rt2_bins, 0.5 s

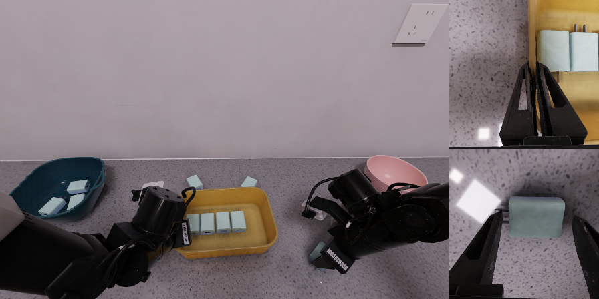R 315 -195 34, 21 17 -96, 66 -75 1, 62. L 360 143 64, 68 -7 -73, 7 -98 16, 7. Camera 120 31 489, 77 -1 -64, -1 -100 0

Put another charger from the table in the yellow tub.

0 128 128 125 128 129 128 198 128 128 128 128 128 128 250
